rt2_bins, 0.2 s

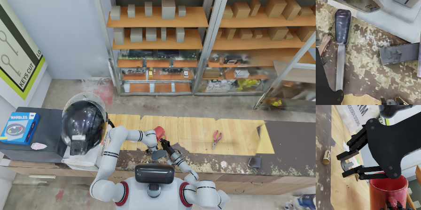R 393 -39 83, 79 61 -10, 28 -20 94, 10. L 319 27 45, 9 0 -100, -43 90 -4, 20. Camera -138 -9 1342, 55 0 -83, 2 -100 1

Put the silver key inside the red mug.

0 128 128 128 128 128 128 255 133 130 133 130 118 101 200
